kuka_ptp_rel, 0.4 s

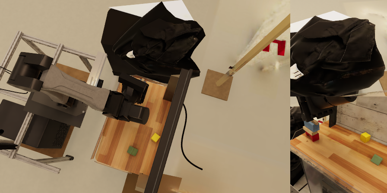R joints 2 86 46 -32 -63 -70, 266 140 93, 11 90 -43, 99 -13 0, 44. Camera 369 -92 962, -7 22 -97, 95 31 0

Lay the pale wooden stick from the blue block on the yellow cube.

PTP_REL {A1 0.01, A2 0.08, A3 -0.12, A4 0.28, A5 0.00, A6 0.07}
GRIP(44.2)
